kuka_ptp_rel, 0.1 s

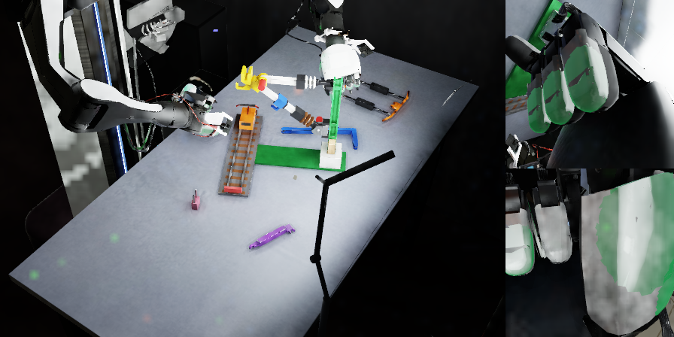R joints -33 -89 65 61 -54 132, 225 80 13, 13 22 -97, 87 -50 0, 26, tips 34 98 73, 35 47 77, 22 75 8, 38 73 -4, 53 71 -16. L joints 36 -53 85 70 -37 4, 477 280 91, -25 -18 -95, 69 -72 -5, 24, tips 27 -98 78, 26 -48 80, 19 -74 16, 36 -73 4, 52 -73 -7. Camera 999 -866 1044, -40 59 -70, 83 56 0

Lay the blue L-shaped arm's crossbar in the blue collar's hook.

R: GRIP(32.2)
L: PTP_REL {A1 0.38, A2 -1.15, A3 0.82, A4 -0.53, A5 -0.85, A6 1.99}
L: GRIP(29.1)
